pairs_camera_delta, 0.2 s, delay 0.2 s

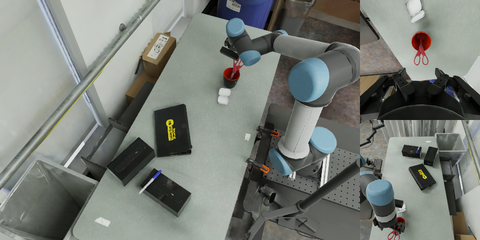R 297 -334 1455, 26 15 95, -82 -49 30, 85. Camera 1291, 0 -52 -86

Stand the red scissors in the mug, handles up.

position x=-2 y=-3 z=-7 rotation rx=+0.4 ry=+0.0 rz=-0.1 grip=+1
